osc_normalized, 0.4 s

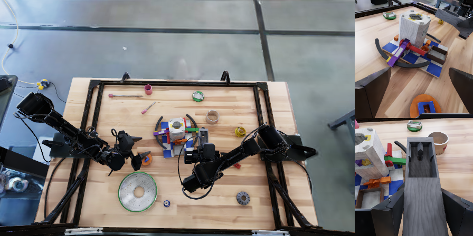R -35 -116 99, 76 2 -65, -1 -100 -5, 42. L -24 154 99, 43 -78 -45, -82 -55 16, 79. Camera -314 6 1024, 42 0 -91, 1 -100 1

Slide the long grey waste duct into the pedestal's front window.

[-0.078, 0.073, -0.017, -0.012, -0.020, 0.074, 1.00, 0.000, 0.000, 0.000, 0.000, 0.000, 0.000, -0.99]
